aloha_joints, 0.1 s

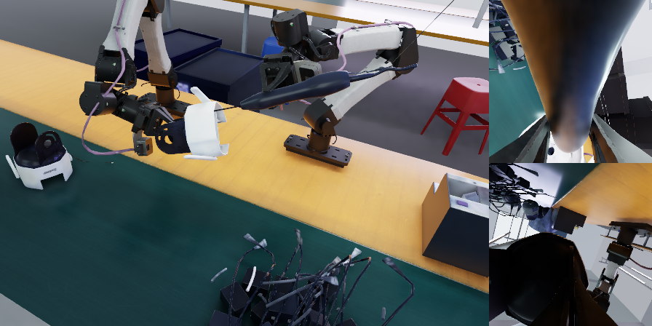R joints 19 109 68 -25 -72 95, 309 -6 160, -19 94 -28, -90 -28 -33, 3. L joints -45 39 34 -15 -48 -87, 257 199 283, 97 8 -22, 24 -28 93, 35. Camera 881 421 580, -75 -32 -58, -44 90 7
[-0.783, 0.677, 0.594, -0.262, -0.841, -1.525, 0.39, 0.326, 1.904, 1.183, -0.430, -1.265, 1.657, 0.03]

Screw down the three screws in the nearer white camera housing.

[-0.910, 0.655, 0.580, -0.418, -1.017, -1.637, 0.00, 0.317, 1.909, 1.188, -0.448, -1.241, 1.660, 0.00]
